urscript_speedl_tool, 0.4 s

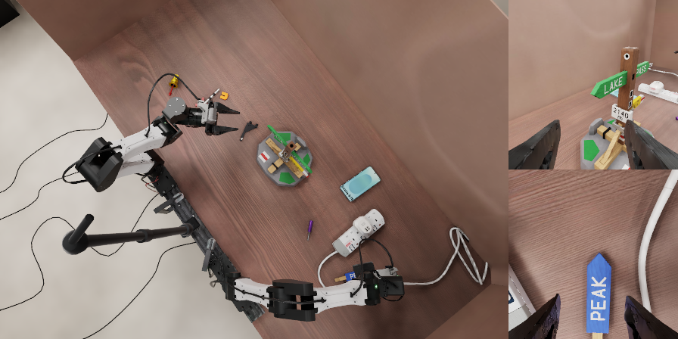R 386 1344 -166, 25 97 8, 23 2 -97, 46. L -59 1162 328, 100 0 -10, -9 5 -99, 49. Camera 1406, 0 99 15, 100 0 0

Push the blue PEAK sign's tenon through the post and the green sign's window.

speedl(in_tool([0.001, 0.000, -0.001, 0.00, 0.00, 0.00]), a=5) # right
rq_move(133) # right
speedl(in_tool([-0.013, -0.005, -0.038, -0.10, -0.01, -0.25]), a=5) # left
rq_move(123) # left
